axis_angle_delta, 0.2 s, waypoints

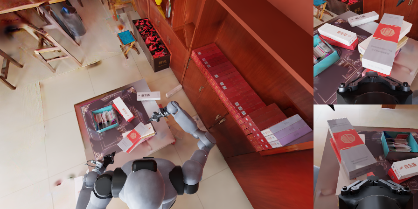R 462 16 298, -12 71 -69, 95 28 13, 0. L 204 292 295, 65 -31 -69, -43 -90 0, 0. Camera 40 -42 1551, 42 -2 -91, -4 -100 0

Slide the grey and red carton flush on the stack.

right position: 0.1 0.2 -0.5; rotation: -0.31 -0.05 0.95 3.7
left position: 0.1 -0.2 -0.3; rotation: 0.72 0.43 -0.55 0.8
